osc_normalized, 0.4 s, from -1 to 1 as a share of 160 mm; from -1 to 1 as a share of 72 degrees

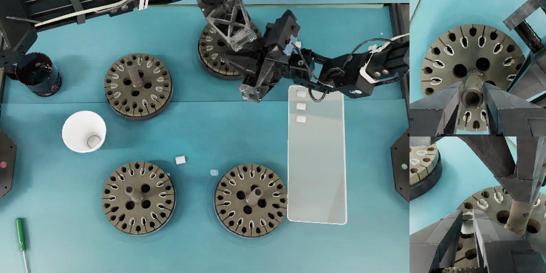R 222 -45 68, 38 87 -32, 92 -40 -1, 8. L 269 -60 112, 19 -37 -91, -90 -44 -1, 16. Camera -157 6 797, 28 -1 -96, 0 -100 1

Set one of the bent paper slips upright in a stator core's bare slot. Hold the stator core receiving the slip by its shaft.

[0.000, 0.002, -0.001, 0.000, 0.000, 0.000, 1.00, 0.000, 0.000, 0.000, 0.000, 0.000, 0.000, 1.00]
